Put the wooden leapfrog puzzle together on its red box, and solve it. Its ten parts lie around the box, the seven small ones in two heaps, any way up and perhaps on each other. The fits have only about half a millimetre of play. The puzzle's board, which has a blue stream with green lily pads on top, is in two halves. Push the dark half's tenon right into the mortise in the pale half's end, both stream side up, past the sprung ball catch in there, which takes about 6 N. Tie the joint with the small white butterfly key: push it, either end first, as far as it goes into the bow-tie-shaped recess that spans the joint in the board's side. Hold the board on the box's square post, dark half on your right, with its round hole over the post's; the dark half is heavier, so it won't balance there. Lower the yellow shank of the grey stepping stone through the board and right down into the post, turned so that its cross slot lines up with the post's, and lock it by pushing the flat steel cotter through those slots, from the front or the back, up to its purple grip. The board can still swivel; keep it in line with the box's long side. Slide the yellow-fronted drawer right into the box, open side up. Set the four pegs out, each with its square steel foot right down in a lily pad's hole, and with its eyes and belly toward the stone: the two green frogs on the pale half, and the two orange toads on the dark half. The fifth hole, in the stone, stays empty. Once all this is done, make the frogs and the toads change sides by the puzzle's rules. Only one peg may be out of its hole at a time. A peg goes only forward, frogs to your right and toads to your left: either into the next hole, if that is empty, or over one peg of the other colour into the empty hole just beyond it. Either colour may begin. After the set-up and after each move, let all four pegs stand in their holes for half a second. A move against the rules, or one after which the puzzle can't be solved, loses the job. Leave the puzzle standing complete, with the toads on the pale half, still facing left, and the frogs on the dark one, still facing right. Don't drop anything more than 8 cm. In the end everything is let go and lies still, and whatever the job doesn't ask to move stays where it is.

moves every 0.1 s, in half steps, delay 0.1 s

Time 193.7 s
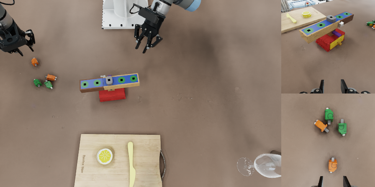C567 R380682371498600501416499446044 L506681378461573444417500556038

R496554492466486495500
R498558494458484490500
R500554496451484486500
R502544498447484480500
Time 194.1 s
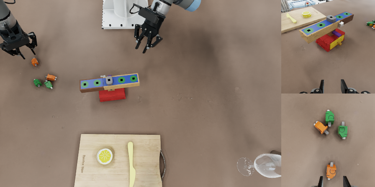C567 R380688370501599486419493441044 L506681378461573444417500556038

R504530502445486474500
R504512506447490468500
R502494510450494464500
R497480512456498464500
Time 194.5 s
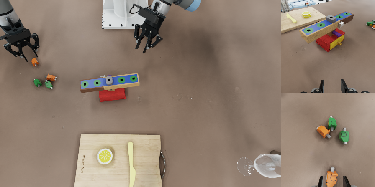C567 R381692370511594467422488439044 L506681378461573444417500556038

R493470514462500464500
R491468512469502469500
R492472510479502477500
R492480506487502485500
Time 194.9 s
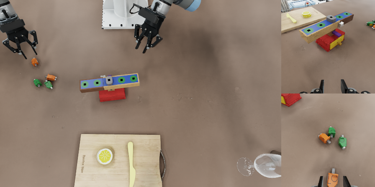C567 R381689372525584452420489440044 L506681378461573444417500556038

R494488504492502492500
R496494502496500496500
R496498502
hold
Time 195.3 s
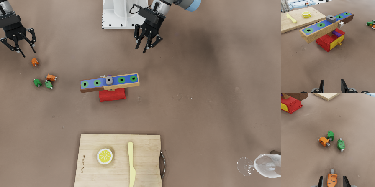C567 R380687372528581448420490441044 L506681378461573444417500556038

hold
hold
hold
R500502500498502496500
